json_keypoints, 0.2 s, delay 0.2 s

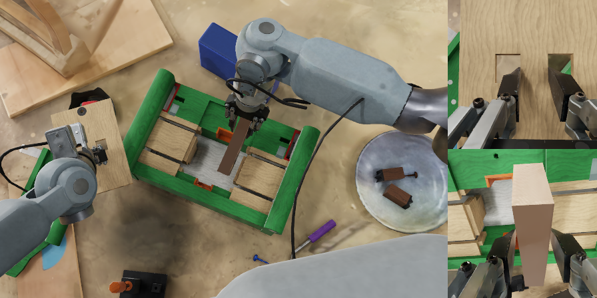R 415 -44 222, -19 14 -97, -58 -81 0, 34. L 441 296 216, 47 5 -88, 11 -99 0, 26. Camera 109 56 1221, 26 -5 -96, -20 -98 0
{"right": {"points": [437.8, -60.5, 339.0, 430.7, -22.0, 222.4, 399.4, -66.0, 222.2]}, "left": {"points": [384.6, 290.2, 322.0, 443.7, 273.7, 216.4, 438.8, 319.3, 216.5]}}

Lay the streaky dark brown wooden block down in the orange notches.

{"right": {"points": [458.9, -22.1, 268.2, 427.8, 25.3, 160.2, 403.6, -10.2, 160.1]}, "left": {"points": [384.8, 290.4, 322.0, 443.1, 279.3, 216.3, 439.5, 313.6, 216.4]}}
